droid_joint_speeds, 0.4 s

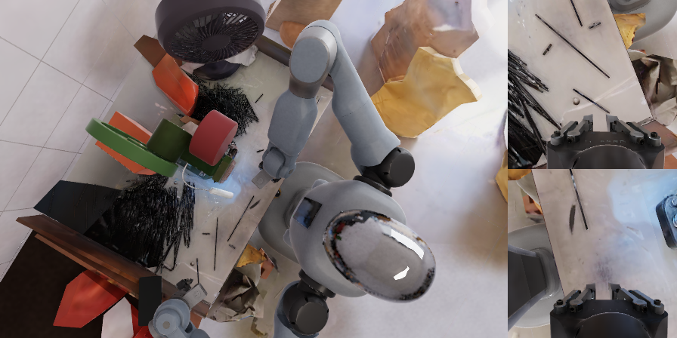R joints -125 -70 68 131 114 -30 23, 239 -51 45, 1 12 -99, 97 -25 -2, 20. L joints 137 -11 -99 -120 7 -2 84, 270 429 111, -1 0 -100, -92 38 0, 21. Camera 272 3 1272, 2 -4 -100, -86 -51 0

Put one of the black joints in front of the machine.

[0.21, 0.41, -0.47, -0.05, 0.34, 0.36, 0.11, 0.81, 0.00, 0.00, 0.00, 0.00, 0.00, 0.00, 0.00, 0.81]
